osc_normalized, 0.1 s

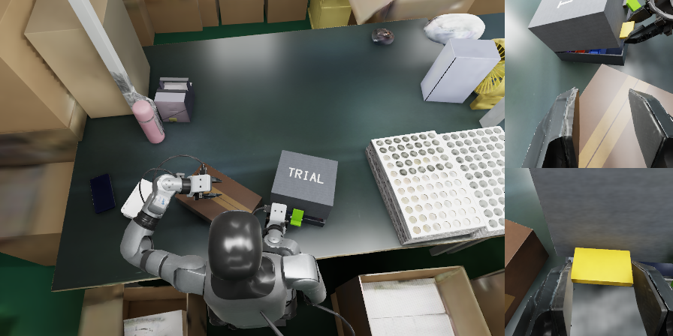R 241 -116 92, 81 -19 -56, -22 -97 0, 41. L 278 78 237, 15 -82 -55, -95 2 -30, 36. Camera -131 -30 1120, 47 0 -88, -5 -100 -2

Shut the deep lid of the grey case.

[-0.003, -0.002, -0.015, 0.001, 0.015, 0.004, 0.27, 0.000, 0.000, 0.000, 0.000, 0.000, 0.000, 0.09]
